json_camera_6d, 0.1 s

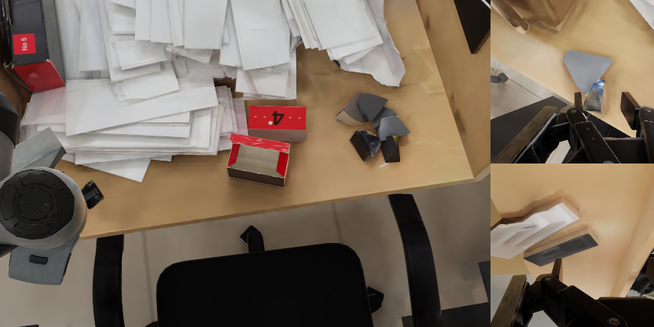R 466 -253 543, -2 -21 98, -99 16 1, 87. L -292 87 844, -26 13 96, 79 -54 29, 46. Camera 861, -5 -31 -95
{"right": {"position": [0.466, -0.253, 0.543], "rotation": [0.157, 0.965, 0.209, -0.987, 0.158, 0.013], "gripper": 0.087}, "left": {"position": [-0.292, 0.087, 0.844], "rotation": [-0.554, -0.832, -0.033, 0.792, -0.538, 0.289], "gripper": 0.046}}

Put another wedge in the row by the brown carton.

{"right": {"position": [0.466, -0.253, 0.543], "rotation": [0.157, 0.965, 0.209, -0.987, 0.158, 0.013], "gripper": 0.088}, "left": {"position": [-0.298, 0.092, 0.849], "rotation": [-0.559, -0.829, -0.031, 0.788, -0.542, 0.293], "gripper": 0.045}}
